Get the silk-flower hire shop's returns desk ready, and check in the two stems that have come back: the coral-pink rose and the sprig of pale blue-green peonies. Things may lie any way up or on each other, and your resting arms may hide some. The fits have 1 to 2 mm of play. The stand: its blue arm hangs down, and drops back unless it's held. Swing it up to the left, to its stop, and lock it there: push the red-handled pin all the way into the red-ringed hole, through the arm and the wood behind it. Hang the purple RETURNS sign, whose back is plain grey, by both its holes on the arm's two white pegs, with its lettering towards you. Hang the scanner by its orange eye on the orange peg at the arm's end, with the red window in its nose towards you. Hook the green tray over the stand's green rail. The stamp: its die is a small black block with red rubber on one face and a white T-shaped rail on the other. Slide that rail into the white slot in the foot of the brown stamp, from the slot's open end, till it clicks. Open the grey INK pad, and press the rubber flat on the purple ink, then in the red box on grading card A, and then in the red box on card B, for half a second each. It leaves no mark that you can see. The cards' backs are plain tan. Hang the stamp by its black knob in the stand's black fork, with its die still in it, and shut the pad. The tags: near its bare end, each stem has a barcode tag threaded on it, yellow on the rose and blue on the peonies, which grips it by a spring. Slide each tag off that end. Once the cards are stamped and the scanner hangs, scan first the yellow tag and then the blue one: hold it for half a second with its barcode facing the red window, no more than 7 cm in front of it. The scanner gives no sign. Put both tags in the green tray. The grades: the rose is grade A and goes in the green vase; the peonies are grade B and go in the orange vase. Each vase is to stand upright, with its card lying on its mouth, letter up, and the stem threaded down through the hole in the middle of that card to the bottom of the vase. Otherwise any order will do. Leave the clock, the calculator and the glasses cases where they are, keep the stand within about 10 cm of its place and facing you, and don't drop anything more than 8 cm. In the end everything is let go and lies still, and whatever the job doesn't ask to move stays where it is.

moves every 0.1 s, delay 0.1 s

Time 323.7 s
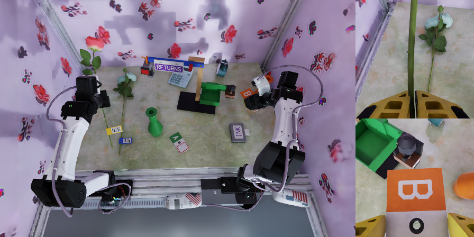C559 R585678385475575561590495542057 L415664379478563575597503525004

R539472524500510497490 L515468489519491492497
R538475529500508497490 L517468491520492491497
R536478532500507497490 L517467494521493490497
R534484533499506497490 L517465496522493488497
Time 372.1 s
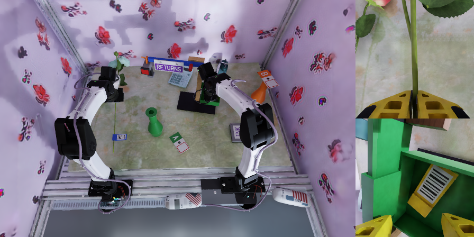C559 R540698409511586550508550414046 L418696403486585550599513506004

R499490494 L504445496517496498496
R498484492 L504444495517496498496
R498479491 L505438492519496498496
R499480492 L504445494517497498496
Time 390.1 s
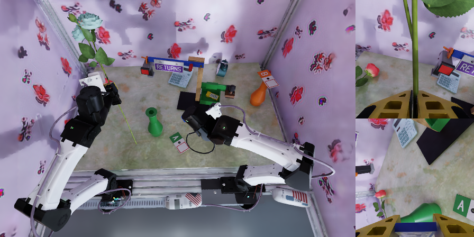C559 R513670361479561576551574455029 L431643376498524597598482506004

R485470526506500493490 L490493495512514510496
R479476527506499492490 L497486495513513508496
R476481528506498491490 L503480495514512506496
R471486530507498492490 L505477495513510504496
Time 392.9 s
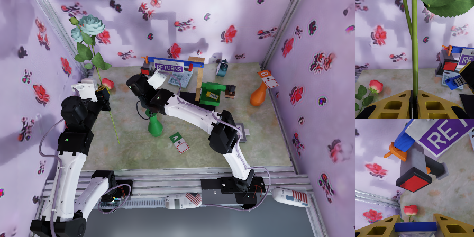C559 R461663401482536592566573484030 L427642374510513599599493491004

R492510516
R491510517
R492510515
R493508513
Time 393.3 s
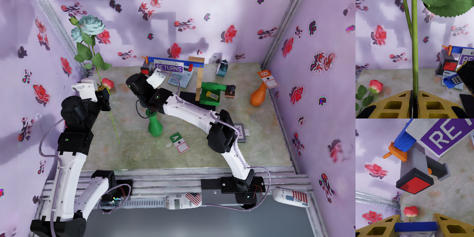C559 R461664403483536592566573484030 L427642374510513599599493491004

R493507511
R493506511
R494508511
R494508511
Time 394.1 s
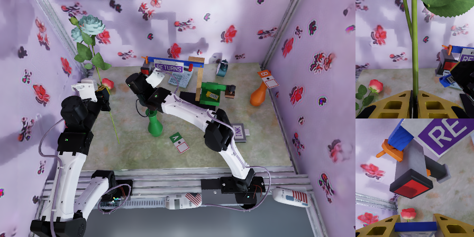C559 R460666406483536592568572484030 L427642374510513599599493491004

R498497499
R499498499
hold
hold
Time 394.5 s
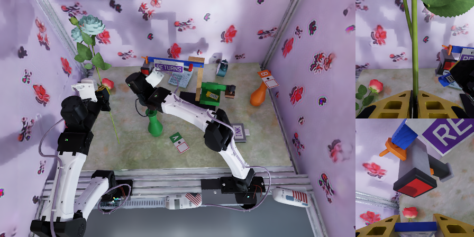C559 R459666406482536592567572485030 L427642374510513599599493491004

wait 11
R504498495
R506497489
R516493481
R527488474499501500490
R539475475498502504490 L504499500501501499496
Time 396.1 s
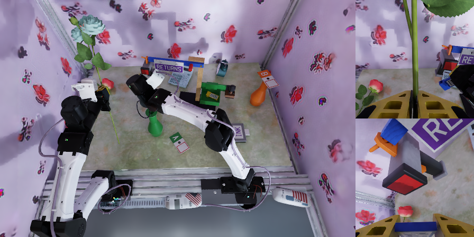C559 R462671403484540590571568483030 L427642374510513599599493491004

R546464482498504507490 L508498501501503498496
R544469488497504507490 L510498501501504498496
R547484493494504505490 L517496502502508497496
R551499498491505503490 L525493502502511495496
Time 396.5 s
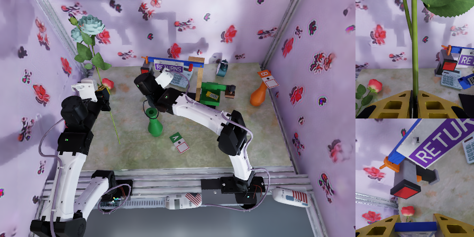C559 R472659399483538591565574481030 L428642374512513598599492489004

R554506498489505502490 L530491503503514494496
R540504496492503501490 L524491503504511495496
R539501491492503503490 L526488502505512494496
R542500489491503504490 L530485500505514493496
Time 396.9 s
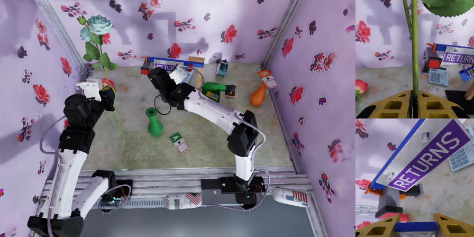C559 R485660402487544589563573473030 L434643375522514596597487479004

R550502488490504504490 L535484500505517492496
R542500490492504503490 L527486501505513494496
R542501486492504503490 L528485499506513494496
R541505483491504504490 L530484497506514493496
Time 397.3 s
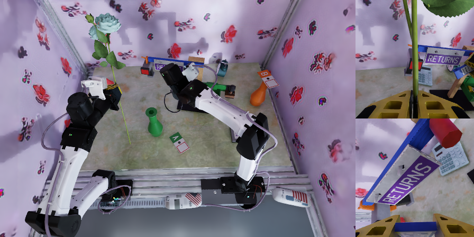C559 R497659402489549587558574466030 L442642376535513593593482468004

R549509481489504504490 L535484496505517492496
R540506485491504504490 L527485497505513494496
R540508485490505504490 L529484495505515493496
R540513484487506505490 L534483492505517493496
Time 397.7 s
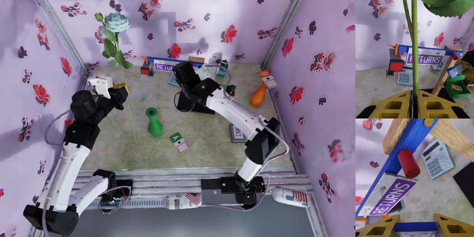C559 R508659400491554584554574458030 L450641375547510588587476456004

R540518483486506504490 L534482491505517493496
R544523488483509504490 L539482488505520492496
R542527490481510505490 L542481485504522491496
R530524490484507504490 L533483487504518492496
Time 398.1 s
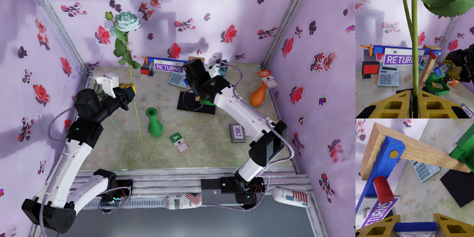C559 R520664400495564577547569445030 L461639373562507578576471442004

R528525491482508505490 L534483484504519492496
R527526493480510506490 L536482482504521491496
R531529495478513507490 L543480480503525490496
R535534495476515507490 L544478480503526489496
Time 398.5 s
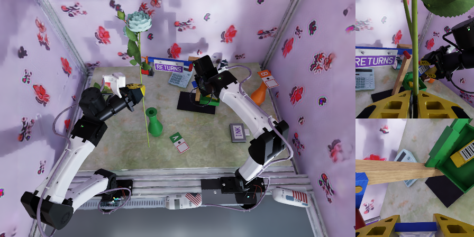C559 R530668401499574567536563432030 L471637369577503564561465429004

R533537490475514507490 L542473482503525487496
R531535487475514508490 L541469482504525485496
R525534489478513507490 L540469482504525485496
R519535491481511506490 L539470481504525485496
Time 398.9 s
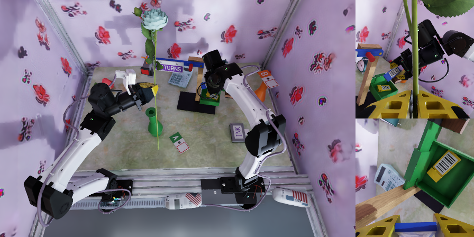C559 R540677403502585552521551416030 L484632366589494545538457418004

R510538495485507505490 L538472478503526486496
R505539498489504503490 L536474476503526487496
R503537497492503502490 L532478474503526488496
R501535496493502501490 L528482474503523490496
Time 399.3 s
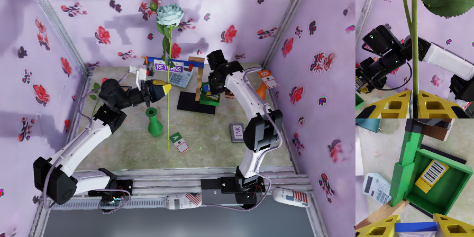C559 R543685404502590544516544411030 L496627362596484522512452413004

R501529497495502501490 L521486477504519492496
R501524498496502501490 L517488479504516494496
R502523497496502501490 L514491482504514495496
R503522496496502501490 L513494484503512496496
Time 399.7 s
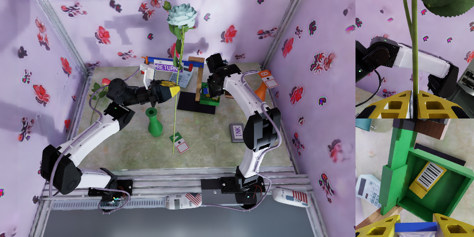C559 R542689405501590544516543411030 L502625356597478504493453412004

R503522495495502500490 L512498486502511497496
R503521494495502500490 L510499488501509497496
R503519494495502500490 L508499491501506497496
R503519493495502500490 L508499492501506498496
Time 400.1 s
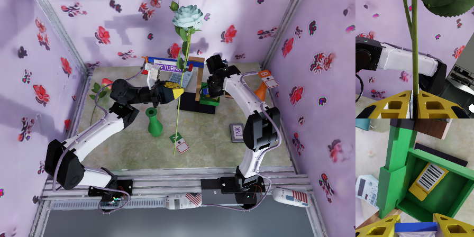C559 R542690405501590544515544411030 L505624353597476495484454413004

R503520493495502500490 L509500492501506498496
R503520493495502500490 L509501493501506498496
R503519493495502500490 L508503495500505499496
R503517493495502500490 L505502497500503499496
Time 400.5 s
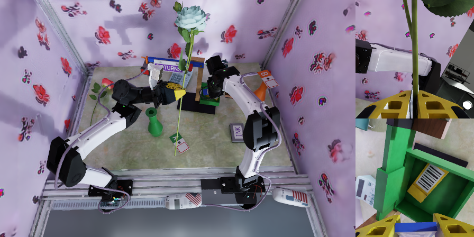C559 R542692405501590544515544411030 L506624352596475490479454414004

R504516493495502500490 L504501497
R504517492495502500490 L504501498
R504517492495502500490 L504502498
R503513493495502500490 L504502500
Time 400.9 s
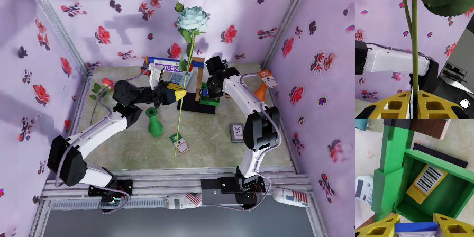C559 R542694404501590543515542410030 L507624351596474489478455414004

R501506496497501500490 L503502501
R501503497 L501502501
R501502497
R501501497
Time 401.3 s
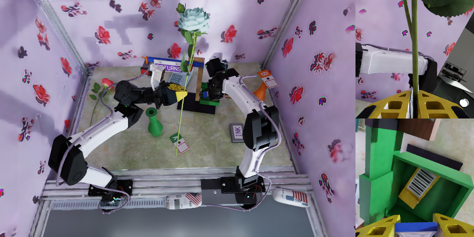C559 R543695404501591541514541410030 L508624351596474488477455414004

R501501497
R501501498
R501504498
R501507498
R501508498
R501509499499499498490
R500508502
R499507504
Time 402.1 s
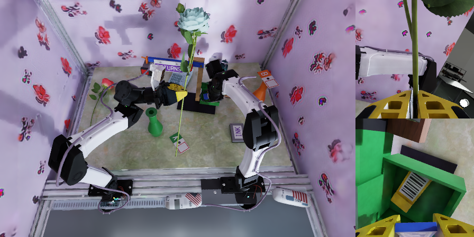C559 R543698402502592539514538409030 L508624351596474488477455414004

R499505504
R499501506
R499499506503499499515
R499499506503499499515
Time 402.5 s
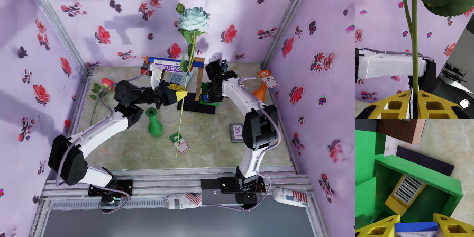C559 R543700402503593537514537408033 L508624351596474489477455414004

R499499506503499499511
R499499505
R500500503
hold
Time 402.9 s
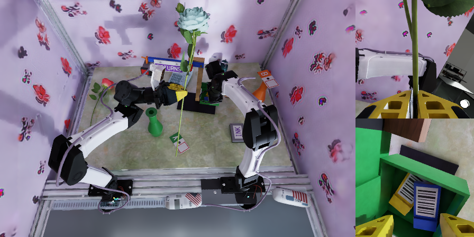C559 R543699403502592540514539409043 L508624351596474489477455414004

hold
hold
hold
hold
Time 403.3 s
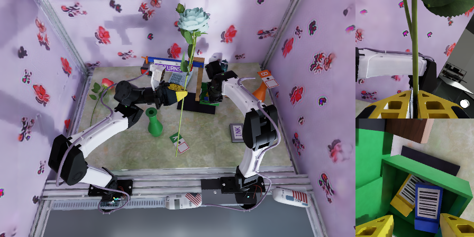C559 R543699404503592540514539409043 L508624351596474489477454414004

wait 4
R500496498
R500492497
R500482494
R500473490
R502462485500500500493
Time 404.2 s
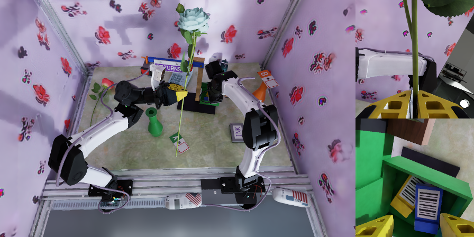C559 R543699403503592539515539409043 L508624351596474489477454414004

R504453478501501501493
R509449466
R513444456
R511443455504497503500
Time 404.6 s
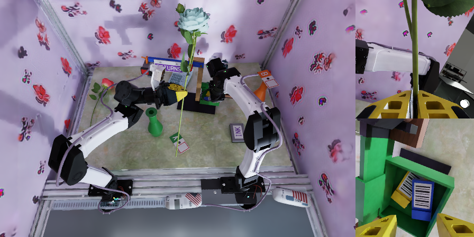C559 R545690398504592539515538409037 L508624351596474489477454414004

R507449457505494504500
R497461466506488506500
R488471473507483508500
R480476478508478510500
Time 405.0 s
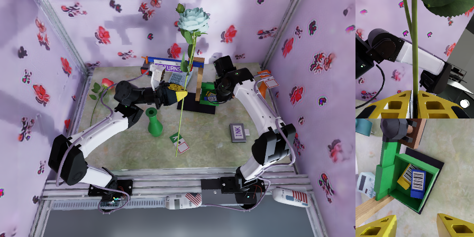C559 R547678389499589545521544413037 L508624351596474489477454414004

R475475482511475511500
R472468487516474513500
R470464489519473513500
R470460490521473513500
